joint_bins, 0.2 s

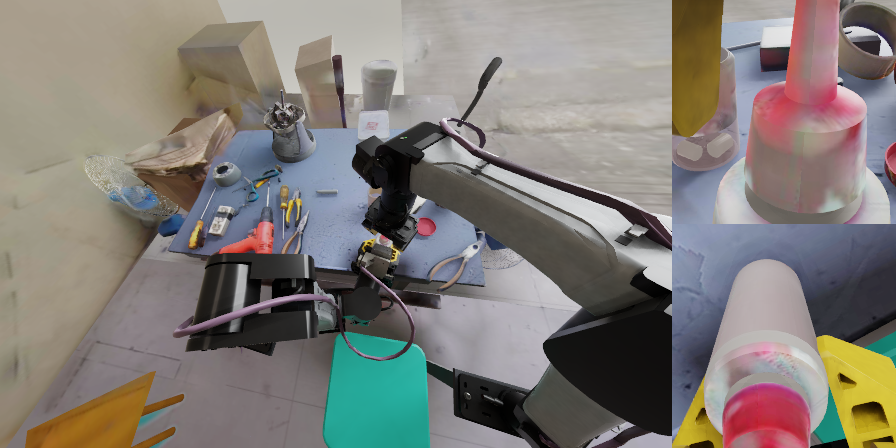R joints 46 119 107 -80 -3 72, 267 -21 135, -5 2 -100, -45 -89 0, 49. L joints -71 125 37 81 -60 -7, 265 -17 84, 98 -18 -6, -18 -98 1, 41. Camera 60 -2 568, 45 21 -87, 23 -97 -12

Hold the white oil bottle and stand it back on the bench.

128 128 129 127 128 65 131 128 129 128 129 128 128 72
